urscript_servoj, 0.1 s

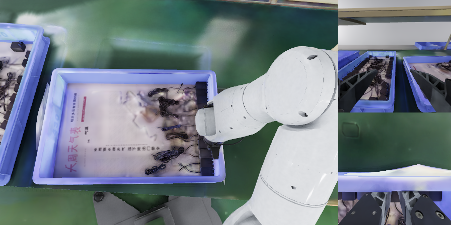R joints -134 67 84 -127 -92 -21 -8, 257 -309 52, -6 -17 -98, -94 35 0, 15. L joints 104 -70 -149 -118 -11 38 -73, 360 410 262, 90 -35 -25, -36 -93 -2, 79. Camera 145 -59 868, 31 -17 -93, -35 -93 5
servoj([-2.3366, 1.1762, 1.4602, -2.2195, -1.6113, -0.3663, -0.1407]) # right
rq_move(207) # right
servoj([1.8127, -1.2274, -2.5981, -2.0606, -0.1871, 0.6585, -1.2788]) # left
rq_move(0) # left

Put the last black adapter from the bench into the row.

servoj([-2.3379, 1.1757, 1.4603, -2.2195, -1.6087, -0.3671, -0.1382]) # right
rq_move(255) # right
